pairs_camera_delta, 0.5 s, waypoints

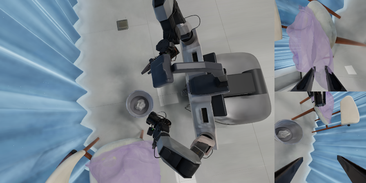R 50 -107 725, -71 53 46, -49 9 -86, 78. L 98 327 788, -29 84 46, 20 -41 89, 22. Camera 1298, 0 -15 -99

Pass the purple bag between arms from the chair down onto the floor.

R: position x=+0 y=+0 z=+0 rotation rx=+0.0 ry=+0.0 rz=+0.0 grip=-1 | L: position x=-2 y=+5 z=-47 rotation rx=-2.0 ry=+1.0 rz=+6.6 grip=-22
